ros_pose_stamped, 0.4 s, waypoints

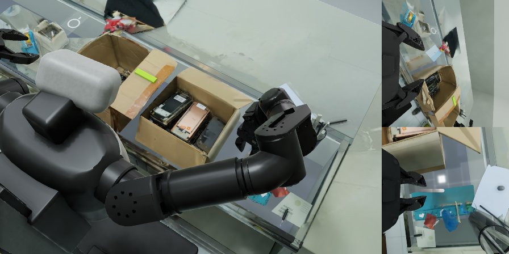R 405 -314 83, -1 0 -100, -13 -99 0, 29. L 269 443 275, 73 -32 -60, -39 -92 1, 92. Camera -163 -460 1216, 42 27 -87, 54 -84 0
right_pose: {position: {x: 0.4049, y: -0.3137, z: 0.0825}, orientation: {x: 0.998, y: -0.064, z: -0.007, w: 0.000}}
right_gripper: {position: 0.0293}
left_pose: {position: {x: 0.2693, y: 0.4435, z: 0.2745}, orientation: {x: 0.877, y: -0.174, z: 0.438, w: 0.094}}
left_gripper: {position: 0.0924}

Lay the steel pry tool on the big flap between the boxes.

right_pose: {position: {x: 0.4043, y: -0.3125, z: 0.0430}, orientation: {x: 0.998, y: -0.060, z: -0.003, w: 0.012}}
right_gripper: {position: 0.0310}
